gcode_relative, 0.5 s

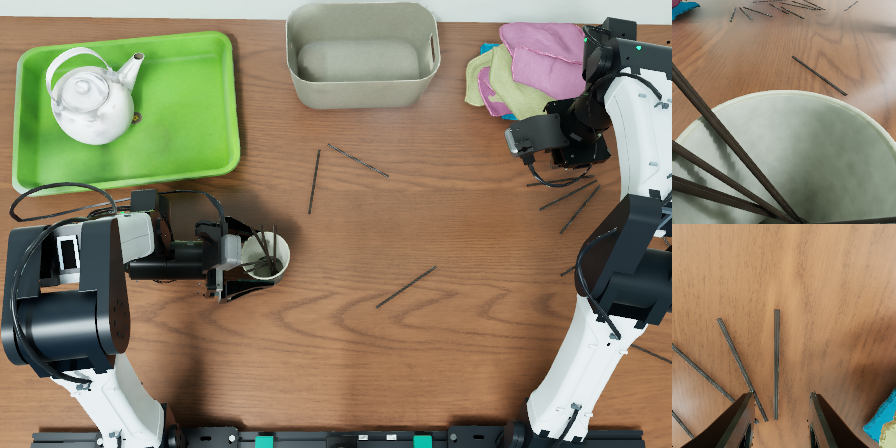R 435 -334 102, 1 -1 -100, 99 17 1, 23. L 274 118 64, 6 -97 -23, -100 -6 0, 67. Camera 44 39 904, 33 -3 -94, -1 -100 3

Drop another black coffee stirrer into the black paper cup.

T1 G91 G1 X-0.2 Y-2.2 Z-12.6 A0.0 B0.0 C0.0 S24.2
T2 G91 G1 X0.0 Y0.0 Z0.0 A0.0 B0.0 C0.0 S65.5
